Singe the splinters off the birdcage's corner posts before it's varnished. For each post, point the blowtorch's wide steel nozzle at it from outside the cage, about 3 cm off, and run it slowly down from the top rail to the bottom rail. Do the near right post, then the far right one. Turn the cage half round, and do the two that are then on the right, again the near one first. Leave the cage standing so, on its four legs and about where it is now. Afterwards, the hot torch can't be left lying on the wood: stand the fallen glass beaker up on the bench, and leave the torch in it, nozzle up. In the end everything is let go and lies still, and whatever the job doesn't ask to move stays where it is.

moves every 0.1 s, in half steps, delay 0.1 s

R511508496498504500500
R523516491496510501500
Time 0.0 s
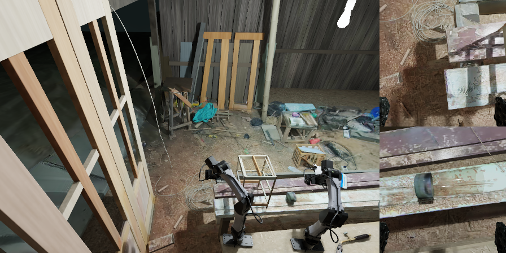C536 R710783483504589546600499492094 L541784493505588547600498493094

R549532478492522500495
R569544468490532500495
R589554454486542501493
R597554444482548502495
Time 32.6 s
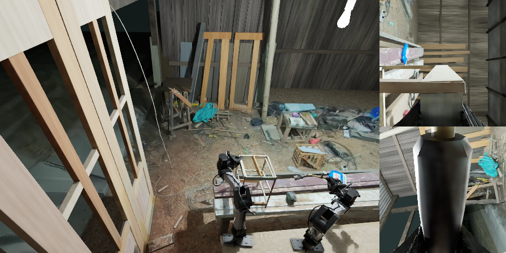C536 R744779488493499600481598500026 L597772528592499540499400499026

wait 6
L500486500
L500468500
L490440492500488500490
L483412485500476500490
L472408471500460500490
L465404456504448499490
L458412445506440499490
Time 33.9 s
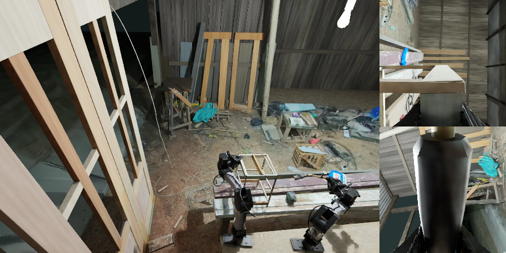C536 R744779488493499600481598500026 L596766526587500550500400499026

L455436448502434498490
L456456456497432495490
L455466460496430493490
L457468458498430490490
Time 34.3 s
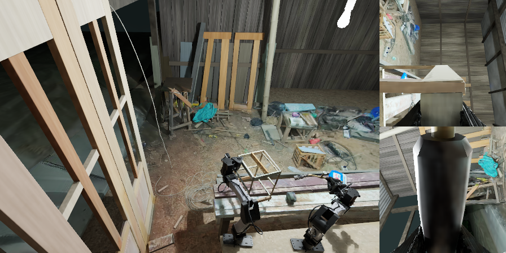C536 R744779488493499600481598500026 L592762517570500571502400498026

L460464453500430492490
L465462450502428491490
L475462446502430491490
L477466446504428489490
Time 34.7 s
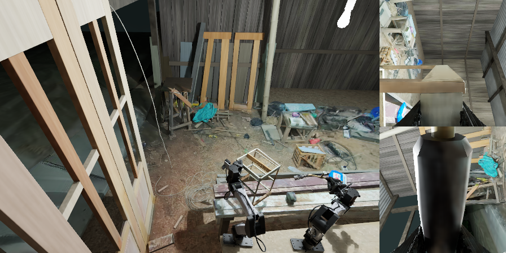C536 R744779488493499600481598500026 L590762511549500587503400499026

L471468447504426489490
L467470447506424489490
L461468449508422488490
L457466449510422488490
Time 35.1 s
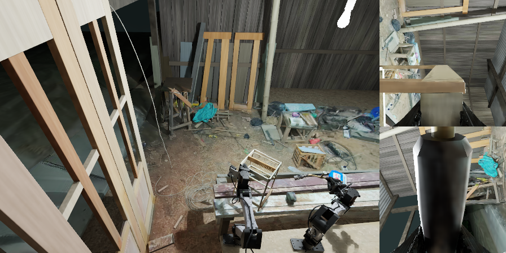C536 R744779488493499600481598500026 L595764502523504597505400503026

L453462448511422485490
L449460447515420485490
L448458443519418482490
L450456443520416480490
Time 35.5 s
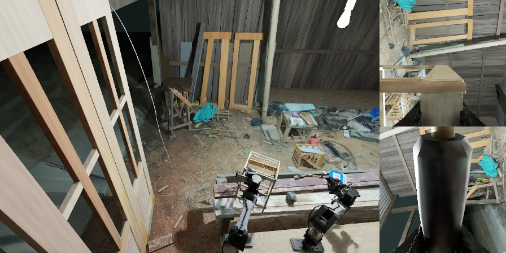C536 R744779488493499600481598500026 L600767496500506600509401506026

L451458447520416480490
L446466454520420478490
L449482459518428478490
L448494464516438478490
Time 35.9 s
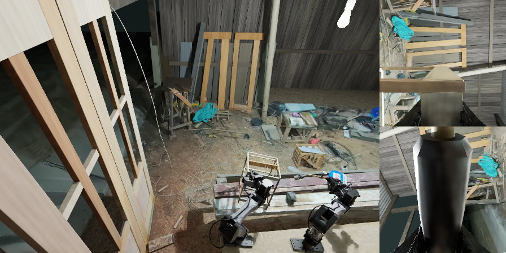C536 R744779488493499600481598500026 L602766491477501597507400503026

L454502466513450481490
L462508475509464486490
L465512480508474488490
L471512486506482491490
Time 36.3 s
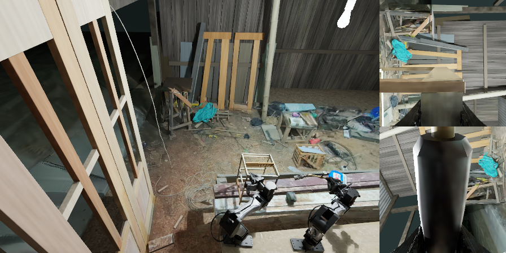C536 R744779488493499600481598500026 L600770489460498592502400499026

L475510489503486495490
L480510490502490498490
L482512491500492500490
L484508491500492500490
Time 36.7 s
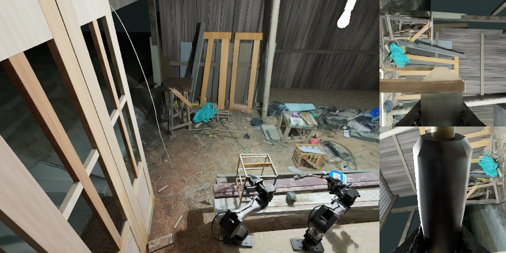C536 R744779488493499600481598500026 L598772488456497590499400497026

L486506493498494500490
L489506494496494503490
L489504496496494503490
L489504496496494501490
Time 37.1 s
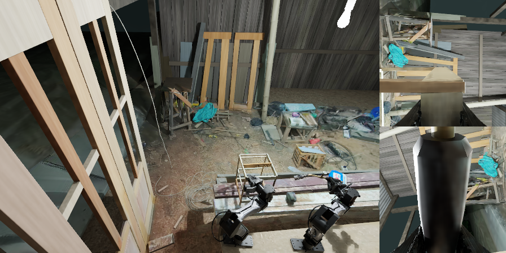C536 R744779488493499600481598500026 L597773488455497589498400496026

L489504494496494501490
L489504496496496503490
L493502497497496505490
L496502499497498505490
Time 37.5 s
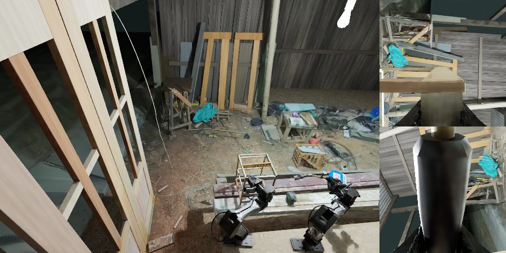C536 R744779488493499600481598500026 L597773487454497589497400495026

L496502499497498505490
L496502499497498505490
L496502499497498505490
L498502498497498505490
L498500498497498505540
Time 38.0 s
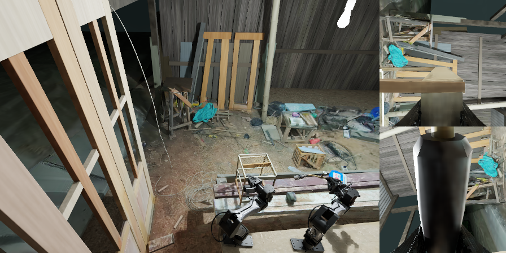C536 R744779488493499600481598500026 L597773487454498589496400495026

L498500498497498505540
L498498500498500502540
L500492500503502495513
L502490502505502493507
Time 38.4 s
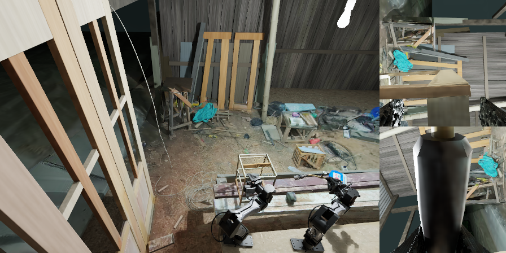C536 R744779488493499600481598500026 L596775487453498588503400500071

L502488502506502491500
L502488500506502491500
L502488500506502491500
L502488500506502491500
L507490493505508493500
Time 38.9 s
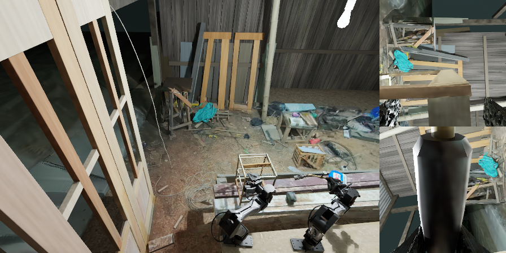C536 R744779488493499600481598500026 L596775487453498588503400500075

L511490484505516493500
L522494467503530495500
L529498453502542498500
L540510445499552504500
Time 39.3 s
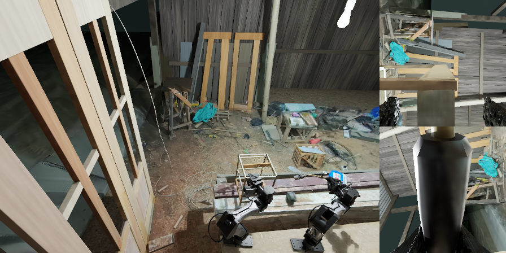C536 R744779488493499600481598500026 L598771482463497593495400495075

L549524441496556511500
L549502451499554504500
L543470461503550493500
L526422487508536480500
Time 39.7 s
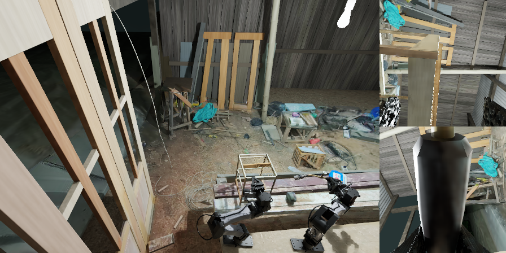C536 R744779488493499600481598500026 L603767473489496599487401495075

L507380505516524466500
L483368536522512475500
L474378562525500491500
L472406585526500517500
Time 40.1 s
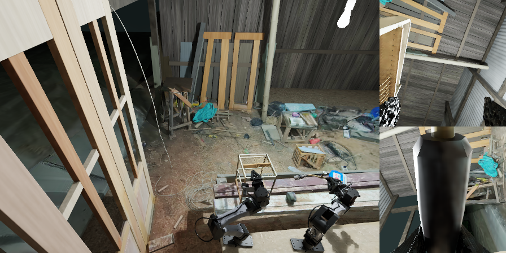C536 R744779488493499600481598500026 L595745477487487598468407483075

L480428596522508536500
L490462600515520552500
L500480600506532560500
L511508598498546562500
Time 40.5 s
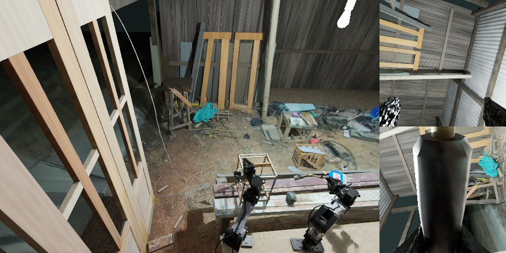C536 R744779488493499600481598500026 L583735489478475594483406471075

L519524596494556560500
L530546590490570553500
L537556582491578547500
L544562569493588536500
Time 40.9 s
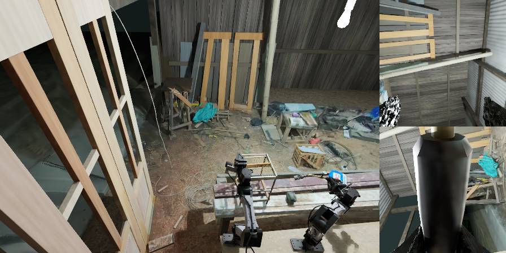C536 R744779488493499600481598500026 L577743508502482598505402482075

L548566556495592527500
L551570543496594519500
L554564526498592513500
L554562516497590507500
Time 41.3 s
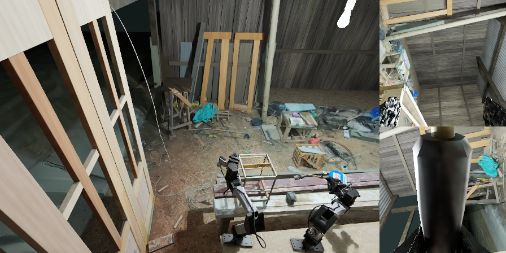C536 R744779488493499600481598500026 L578757521540494591506401490075

L549560511496588503500
L544550505498582498500
L539540500500578498500
L533524491502564500500
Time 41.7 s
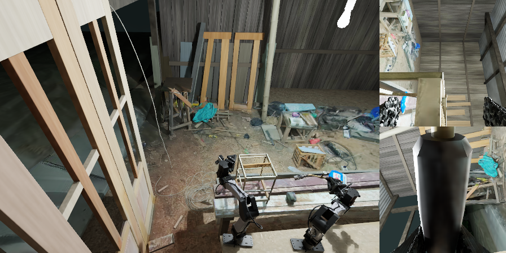C536 R744779488493499600481598500026 L583770526568498573499400498075

L524514487504552501500
L515500483507534503500
L507494484509520504500
L502494487507510505500
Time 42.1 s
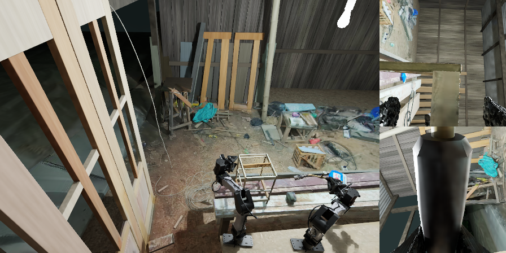C536 R744779488493499600481598500026 L587773526584497555497400500075

L499494494507506503500
L497496496507504503500
L495496497505504503500
L496498499
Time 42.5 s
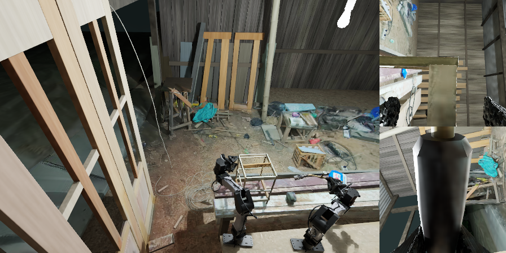C536 R744779488493499600481598500026 L588772525585497553498400498075

L496502501
L498508502
L498508502
L498506502
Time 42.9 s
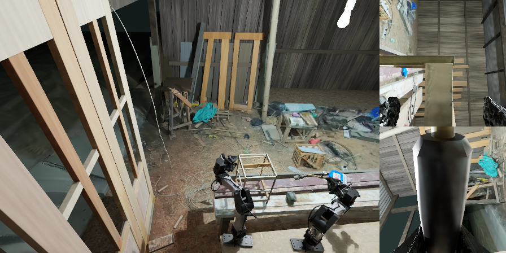C536 R744779488493499600481598500026 L587772525585497552499400497075

hold
hold
L513500505500504498500
L529496511502508498500
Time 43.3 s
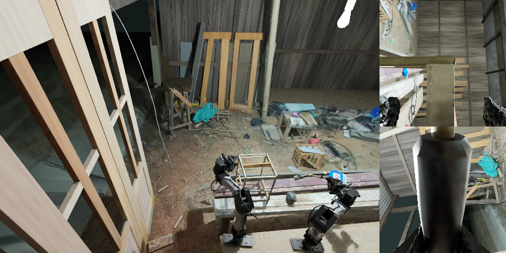C536 R744779488493499600481598500026 L587772525585497552499400496075

L544494516502514498500
L558490517502518498500
L558484513504520499500
L549484509504518499500
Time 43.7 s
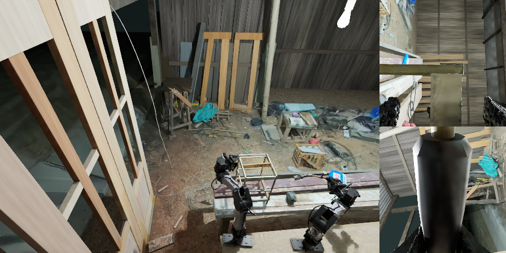C536 R744779488493499600481598500026 L592773528588497547498400497075

L538488507502516500500
L536490505502516500500
L529490502502512500483
L522492500502508500483
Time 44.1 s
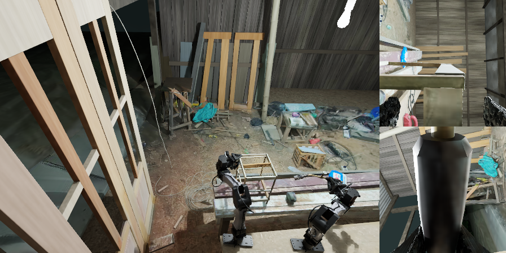C536 R744779488493499600481598500026 L596773530591496540497400497068

L518492496502506500490
L516490497
L516490497
L516492497
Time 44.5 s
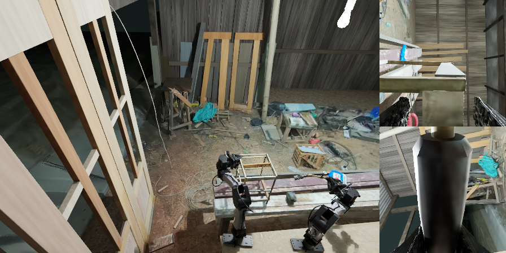C536 R744779488493499600481598500026 L597772529592496539497400496058

L512494498500502500482
L506496499500502500482
L502498500500500500490
hold
